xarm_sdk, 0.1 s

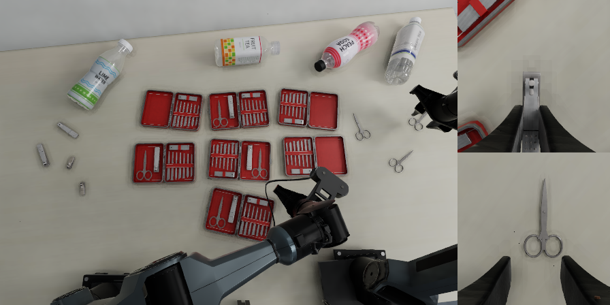R 362 -538 54, 13 -14 -98, -78 -63 -1, 42. L 162 -176 47, 13 -11 -99, -70 -71 -1, 12. Camera 156 -4 702, 24 -1 -97, -9 -100 -1
right.set_servo_cartesian([361.7, -538.4, 53.6, -179.6, -11.1, -50.9])
right.set_gripper_position(360)
left.set_servo_cartesian([161.6, -175.6, 47.1, -179.2, -9.5, -44.8])
left.set_gripper_position(105)

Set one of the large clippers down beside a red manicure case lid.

right.set_servo_cartesian([361.5, -550.2, 48.3, -180.1, -11.1, -51.5])
right.set_gripper_position(366)
left.set_servo_cartesian([162.3, -177.4, 38.0, -179.7, -10.2, -44.9])
left.set_gripper_position(0)
